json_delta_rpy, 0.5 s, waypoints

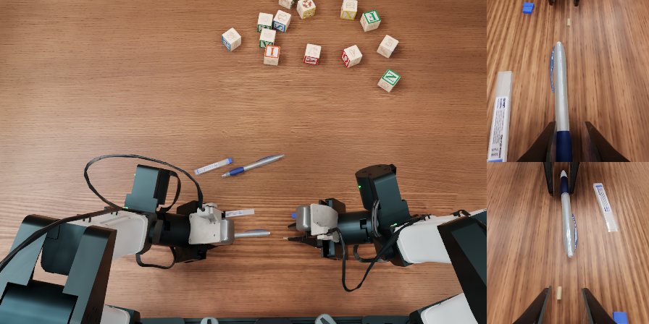R 181 -47 25, 2 84 -54, 100 -2 1, 21. L 177 81 15, -1 -79 -61, -100 0 2, 20. Camera 30 54 898, 32 -1 -95, -1 -100 0

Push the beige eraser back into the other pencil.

{"right": {"position": {"x": -3.0, "y": 3.1, "z": -11.8}, "rotation": {"roll": -1.1, "pitch": 1.8, "yaw": -2.4}, "grip": 0.24}}
